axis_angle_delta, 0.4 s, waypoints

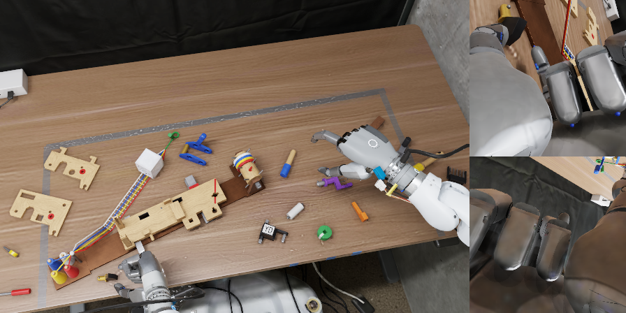R 482 -209 225, 42 45 -79, -86 -8 -51, 57, tips -69 -129 234, -66 -198 235, -30 -145 134, -9 -147 130, 10 -154 122. L 340 312 35, 27 90 -34, 96 -28 4, 31, tips -61 148 224, -61 190 225, -30 153 127, -9 155 123, 10 161 115. Camera 47 80 1131, 46 -9 -88, -19 -98 0

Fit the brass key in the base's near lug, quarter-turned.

right rotation: 0.14 -0.98 0.13 0.1; gripper: 5.9; index: 0.0 0.0 0.0
left position: 0.7 2.0 -2.0; rotation: 0.29 -0.12 0.95 0.8; gripper: 2.8; thumb: 0.1 0.1 0.0; index: 0.1 -0.1 0.0; ring: 0.0 0.0 0.0
